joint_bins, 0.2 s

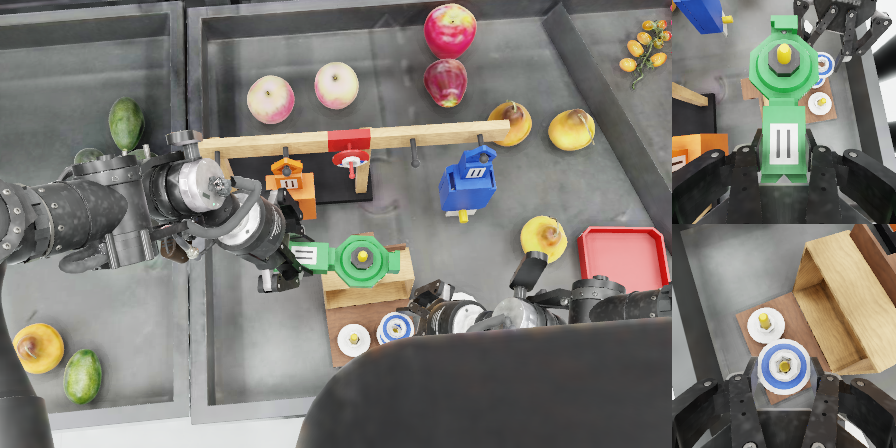R joints 54 -10 -29 73 69 -6 5, 266 -51 86, 15 48 -86, 96 -29 0, 52. L joints -85 18 32 -74 -67 9 30, 345 87 215, -2 -43 -90, -100 5 0, 39. Camera 101 48 1053, 33 0 -94, -1 -100 0

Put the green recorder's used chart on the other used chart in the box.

125 131 127 120 126 131 124 133 128 128 128 128 128 128 128 0
